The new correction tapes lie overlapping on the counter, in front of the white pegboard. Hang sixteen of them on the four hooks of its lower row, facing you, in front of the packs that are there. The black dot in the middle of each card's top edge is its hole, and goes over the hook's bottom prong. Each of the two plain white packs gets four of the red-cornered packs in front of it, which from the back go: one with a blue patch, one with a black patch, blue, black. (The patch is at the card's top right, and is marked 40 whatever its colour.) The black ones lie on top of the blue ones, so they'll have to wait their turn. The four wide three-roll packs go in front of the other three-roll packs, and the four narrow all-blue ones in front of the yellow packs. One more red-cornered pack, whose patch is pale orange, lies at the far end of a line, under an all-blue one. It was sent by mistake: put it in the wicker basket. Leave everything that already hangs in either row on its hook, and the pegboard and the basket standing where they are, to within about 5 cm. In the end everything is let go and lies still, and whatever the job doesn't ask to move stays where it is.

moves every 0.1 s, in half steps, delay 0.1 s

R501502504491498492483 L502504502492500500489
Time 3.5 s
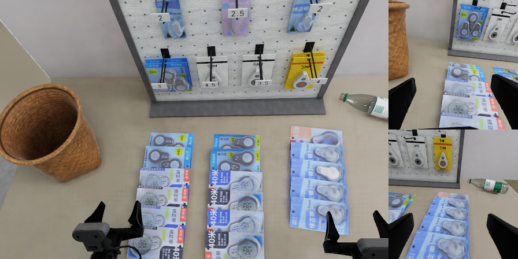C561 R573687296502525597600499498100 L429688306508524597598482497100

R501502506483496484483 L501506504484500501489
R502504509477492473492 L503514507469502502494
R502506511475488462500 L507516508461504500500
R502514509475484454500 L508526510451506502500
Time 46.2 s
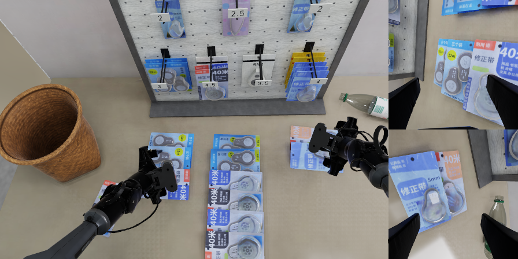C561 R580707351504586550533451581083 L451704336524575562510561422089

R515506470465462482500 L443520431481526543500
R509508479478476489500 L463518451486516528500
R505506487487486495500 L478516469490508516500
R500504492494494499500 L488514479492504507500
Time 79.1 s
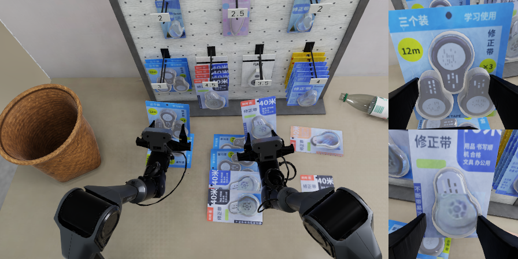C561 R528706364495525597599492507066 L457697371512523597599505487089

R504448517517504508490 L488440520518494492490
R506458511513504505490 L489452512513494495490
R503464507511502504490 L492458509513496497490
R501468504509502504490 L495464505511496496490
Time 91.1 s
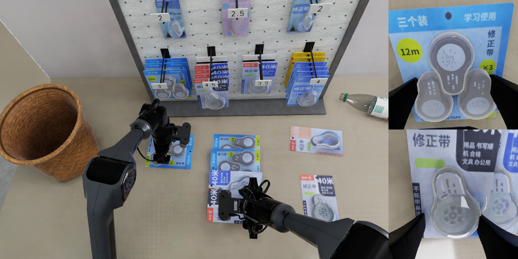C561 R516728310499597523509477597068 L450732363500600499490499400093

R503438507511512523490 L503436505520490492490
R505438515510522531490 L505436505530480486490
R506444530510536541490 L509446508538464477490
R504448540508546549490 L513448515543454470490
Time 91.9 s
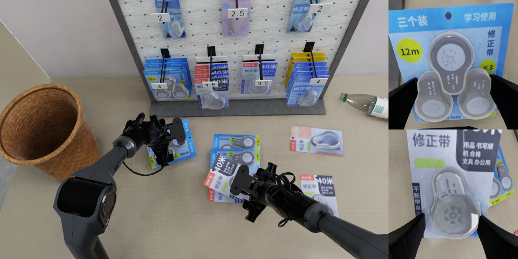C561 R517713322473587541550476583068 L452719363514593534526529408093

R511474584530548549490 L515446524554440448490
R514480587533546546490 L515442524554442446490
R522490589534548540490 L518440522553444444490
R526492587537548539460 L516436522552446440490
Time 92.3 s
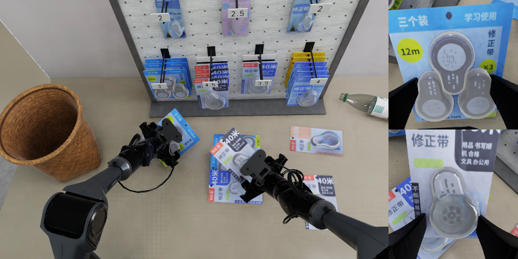C561 R518710336465570563575481563065 L454714365520576562562540433092

R530490588540550535460 L516432522553450436490
R533488587540552531460 L516430520553456436490
R535484583541552527490 L512428519552460438490
R532476580544550524490 L508428520548462439490
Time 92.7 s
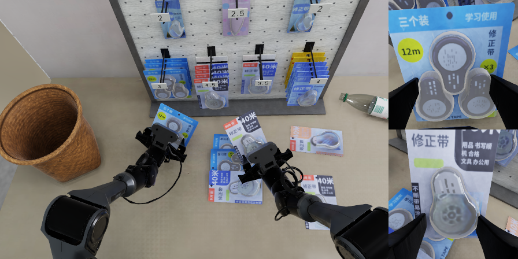C561 R523710351476549584592485536065 L456707367519550584588529463091

R526466571542544521490 L502432519542468446490
R523460564541540521490 L500434520541472452490
R516448548531528517490 L495432523534480466490
R510440537525516516490 L492430527527486477490
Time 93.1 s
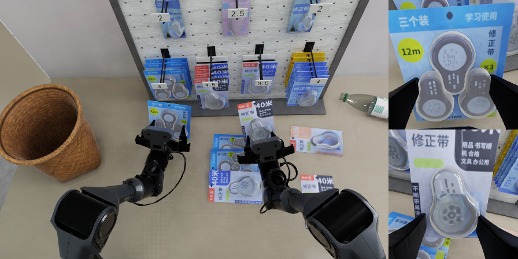C561 R528707363494528596599489509065 L457698371513526596598509484090

R503444523516508512490 L493438523519492486490
R501452516512504509490 L495440522519496490490
R504464509509502506490 L497450516516496493490
R505472505507502506490 L497456512514498493490
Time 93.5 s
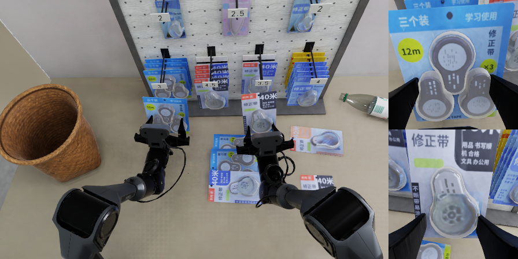C561 R528702367497521598600493504065 L456694373511519598599504488090

R502476502505502505490 L498460510511498494490
R500476502505500505490 L498462508511498494490
R500478502505500505490 L500464508511498494490
R498478502505500505490 L500466508511498494490
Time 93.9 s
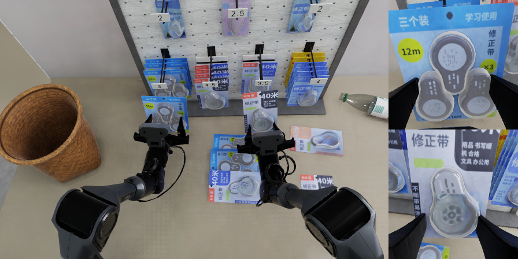C561 R529701368498520598600494504065 L456692373510518598599504489090

R498482502 L501470506509498496490
R498488502 L499480504507500497490
R500492500 L500492502
R500496500
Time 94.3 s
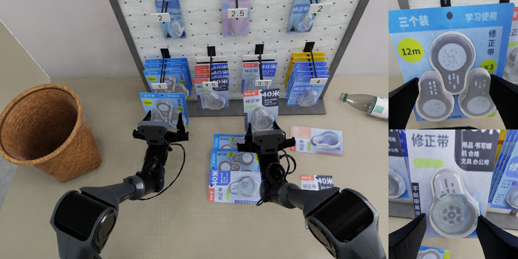C561 R529699368497519598600496503065 L456689374510514599599502490090

hold
hold
hold
hold
R501504506500502498490 L500504508
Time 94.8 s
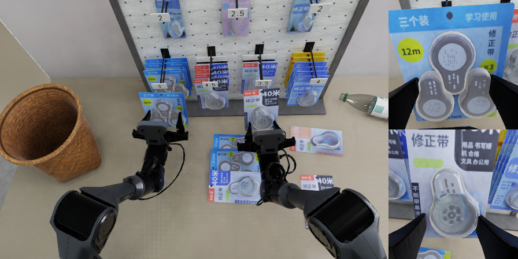C561 R529698368497518598600496503065 L455688374510513599599502490090

R503508515 L499504514500498500490
R502508521502504500490 L500504520
R503514525 L501510523
R501518525 L499514524498496500490
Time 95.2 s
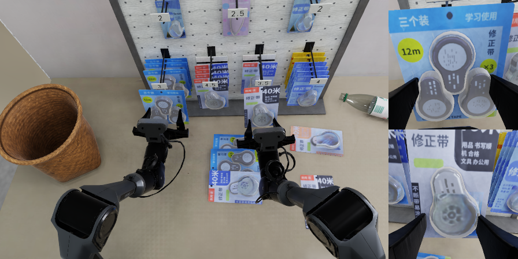C561 R529697370498516599600497502065 L456687377510511599600501490090

R501520525500504500490 L499518522
R501524523 L501522523
R499524522 L499522522
R501524523498504500490 L499522522
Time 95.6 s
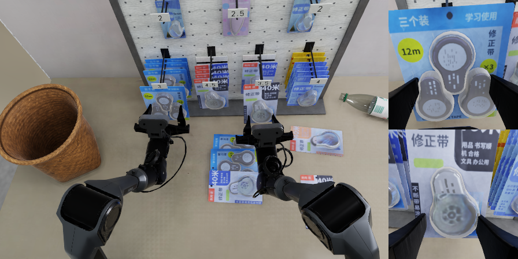C561 R528699374500515599600498501065 L456688380509510599600501491090

R501524523 L500522520496498501490
R499522524500504502490 L501520525498498500490
R500520529502504502490 L504516528
R499516535502504502490 L503514533500496498490
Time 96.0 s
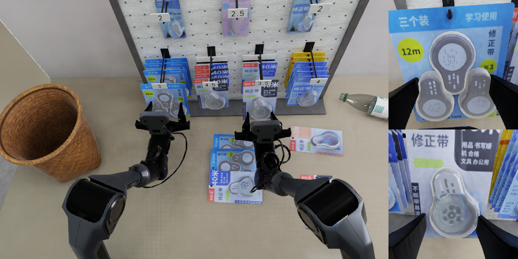C561 R528700378501514599600499499065 L456689384507510599600501492090

R500514537503504503490 L504510538502496498490
R501512543505504503490 L503512542
R502514547505506503490 L499510543502496500490
R503514546506506499490 L498508536502496500490
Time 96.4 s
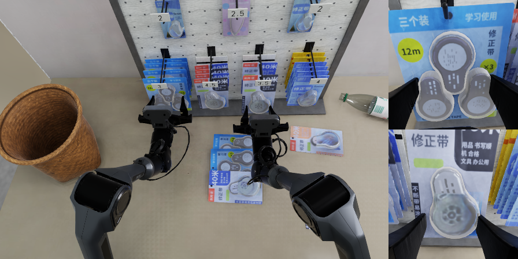C561 R528700385503510599600501497065 L457689391507507600600500493090

R503512544505504497490 L498508528502498500490
R505510536505504497490 L499510516
R506508530503504497490 L498510508
R503510517 L499508504
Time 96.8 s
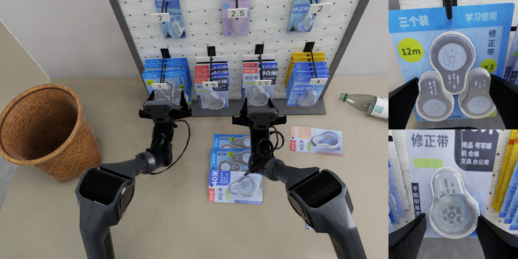C561 R528700392505505600600502495065 L457689395505505600600499495090

R501512506 L500508502
R500514502 L500508502
R500516500 L500508500
R500516500 L500506500
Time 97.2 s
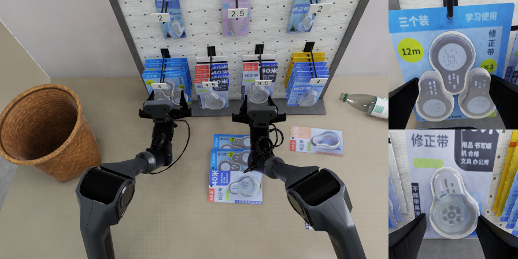C561 R528699393505504600600502495065 L457690395505505600600499495090

R502516500
R500514500
R500510500
R500506500
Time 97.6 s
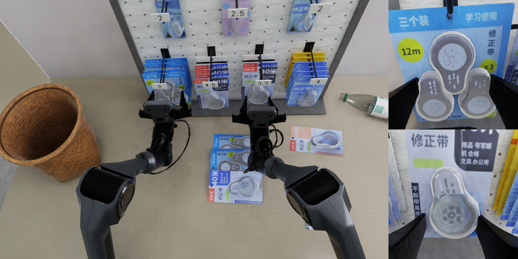C561 R528701393506504600600501494065 L457690395505505600600499495090

R500504500
R500504500
hold
R498504500
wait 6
R498502498500500500515 L500500500500500500514
R498502498500500500515 L500500498500500500511
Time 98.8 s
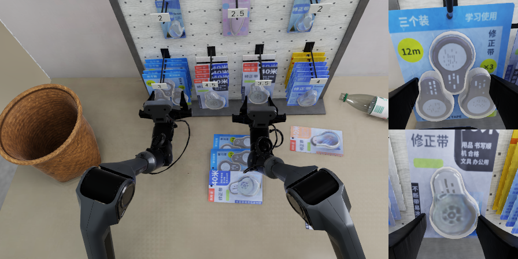C561 R528701393506505600600501494066 L457690395505506600600499495091

R498502489498498498512 L500500490498500502509
R498500481497498497500 L500500482
R497500458493496494500 L499502459493502503500
R495490440491492494500 L495502436491504502500
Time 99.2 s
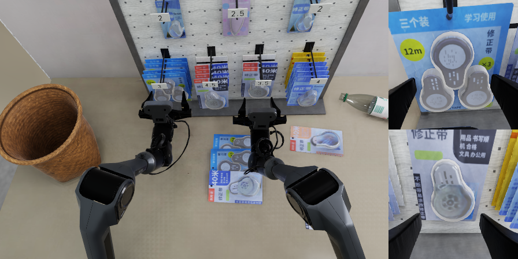C561 R529703392506507600600499494079 L456690394505506600600500495099

R486488421483480486510 L486506421483504504500
R480492412474470478510 L480510414474506505500
R472498404468456469505 L466518411464506505500
R469502397465446462500 L454524408458504505500
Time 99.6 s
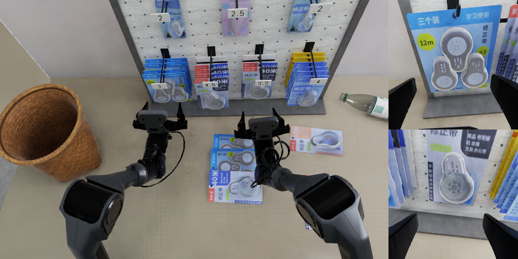C561 R527703379496520598599491505088 L453690382507516599600502493099

R468506391463440455500 L442530406454502506500
R473508390463438451500 L439532405452502506500
R477508387464438447500 L433534402452502506500
R482508386467440446500 L432536399450502504500
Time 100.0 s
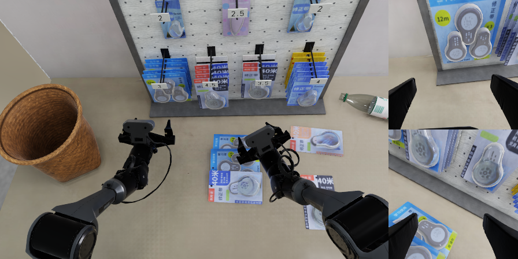C561 R521705361473544585588475541088 L444692368507538592600503491099

R486508384467444442500 L432536397450500504500
R492510386469446442500 L434536396450500504500
R491508388471450443500 L438534399451500502500
R491506390471452443500 L438532399451498500500
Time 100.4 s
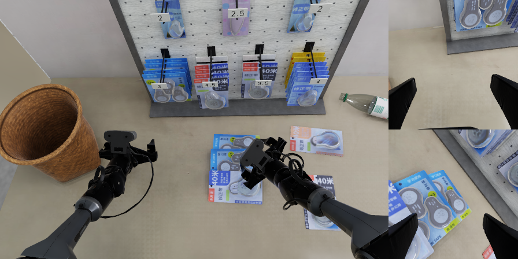C561 R519706343467569564560463571088 L432695353506560580599503490099

R495500401478454442500 L443528404455498499500
R496494413484456443500 L448524409459498499500
R499490430491460449500 L459518426465500499500
R502488443496466454500 L466512438469498500500
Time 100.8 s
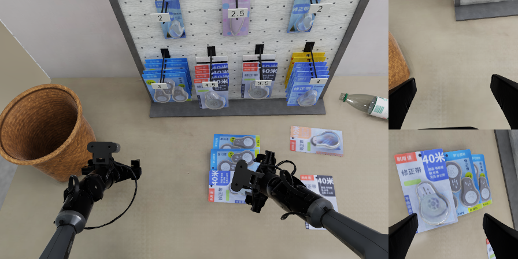C561 R518708326478586545528461588088 L421699338504577563600501493099

R503486468500478471500 L482506461482500500500
R503486488503488486500 L492502478490500500500
R500488500505496497500 L500500490
R499488504 L503498497
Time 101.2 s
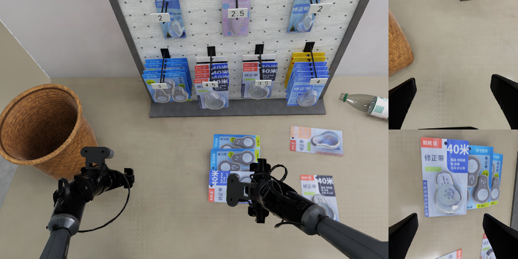C561 R518708320487591540510461592088 L418700332504583555600501493099

R499488504 L503498497
R499488504 L503498497
R497490503 L503498497
R498494502
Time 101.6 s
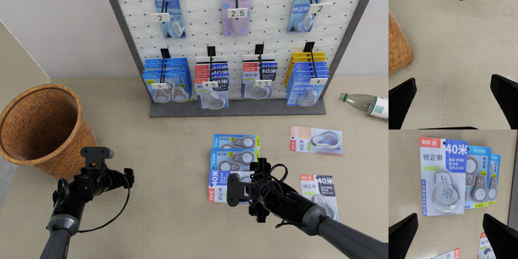C561 R518707320487590541509460591088 L418700332504584555600500493099

R498496502
hold
hold
hold
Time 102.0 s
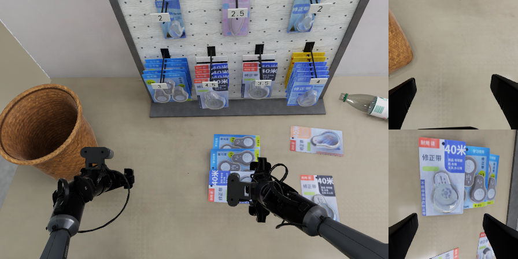C561 R518706321487590542509459591088 L418700331504584555600500493099

R499518504495500497500
R498538508491502492500
R499568514484502486500
R501590515481504484500
R503592515481504484500
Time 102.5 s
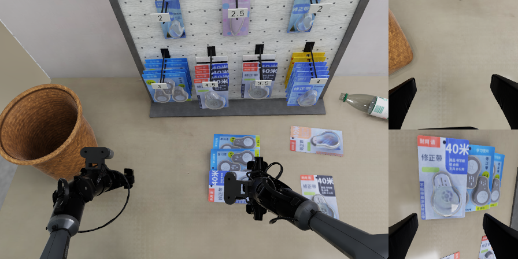C561 R517712322490592539508462592088 L418700331504584555600500493099

R507586516483506486500
R507568516486504489500
R509554514490504492500
R508538510493504494500
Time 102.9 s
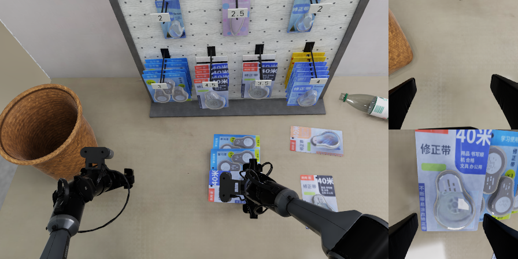C561 R517724324497595531507469595088 L418700331504584555600500493099

R509530506493504496500
R507520504495502497500
R508514502
R508512500
